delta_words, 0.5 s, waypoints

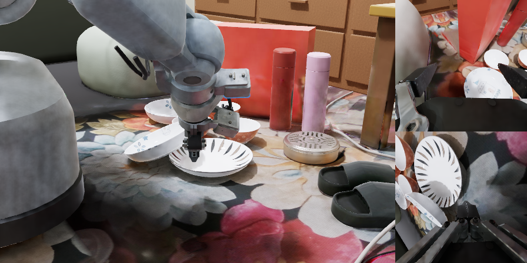R -7 365 797, 0 85 53, 1 53 -85, 0. L -95 223 1355, 80 58 17, 22 -2 -97, 101. Camera 444, 0 36 93, 100 0 0

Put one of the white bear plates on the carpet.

R left 76 up 40 away 42 tipnear 6 ccw 4 tipright 17 open 25
